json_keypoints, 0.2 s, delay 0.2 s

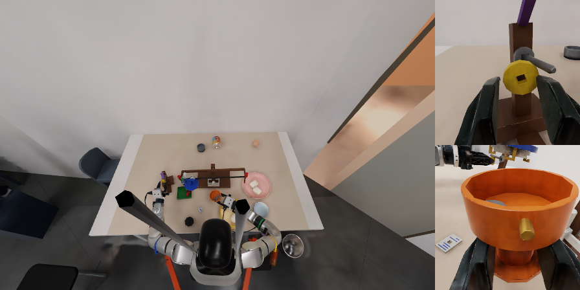R 304 18 114, 43 90 -8, 88 -40 26, 32. L 389 364 103, 100 6 7, 6 -100 0, 31. Camera -71 -6 1077, 63 2 -78, 3 -100 0
{"right": {"points": [252.1, -89.8, 123.5, 280.8, 28.4, 106.8, 326.6, 7.8, 120.4]}, "left": {"points": [270.0, 356.7, 94.2, 391.0, 338.9, 102.9, 387.8, 389.6, 102.9]}}

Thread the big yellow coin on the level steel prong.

{"right": {"points": [251.8, -89.7, 123.6, 294.7, 22.1, 110.9, 312.3, 14.2, 116.2]}, "left": {"points": [256.9, 344.8, 97.2, 376.6, 349.1, 108.9, 374.2, 368.9, 109.0]}}
